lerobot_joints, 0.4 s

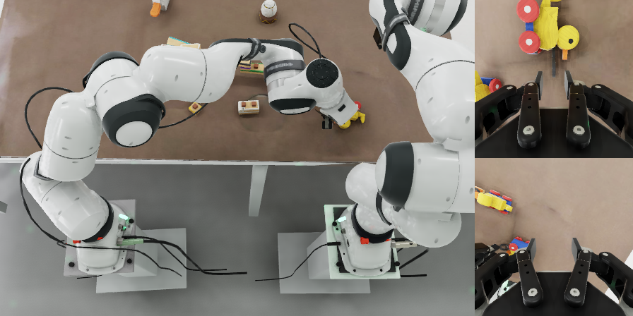R joints -22 -27 14 -136 10 116 -32, 440 -435 217, 12 3 -99, 35 -94 1, 56. L joints -50 33 -26 -94 30 139 8, 302 -290 55, 20 -26 -94, -97 5 -22, 32. Camera -275 -21 1153, 36 0 -93, 1 -100 0
{"right_j1.pos": -22.2, "right_j2.pos": -27.4, "right_j3.pos": 14.0, "right_j4.pos": -136.1, "right_j5.pos": 9.8, "right_j6.pos": 115.8, "right_j7.pos": -32.4, "right_grip.pos": 64, "left_j1.pos": -49.8, "left_j2.pos": 32.6, "left_j3.pos": -25.7, "left_j4.pos": -93.5, "left_j5.pos": 29.6, "left_j6.pos": 139.3, "left_j7.pos": 8.3, "left_grip.pos": 36}

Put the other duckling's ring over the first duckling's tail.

{"right_j1.pos": -22.2, "right_j2.pos": -27.4, "right_j3.pos": 14.0, "right_j4.pos": -136.1, "right_j5.pos": 9.8, "right_j6.pos": 115.8, "right_j7.pos": -32.4, "right_grip.pos": 64, "left_j1.pos": -50.3, "left_j2.pos": 35.6, "left_j3.pos": -25.0, "left_j4.pos": -91.9, "left_j5.pos": 31.1, "left_j6.pos": 140.7, "left_j7.pos": 7.4, "left_grip.pos": 36}
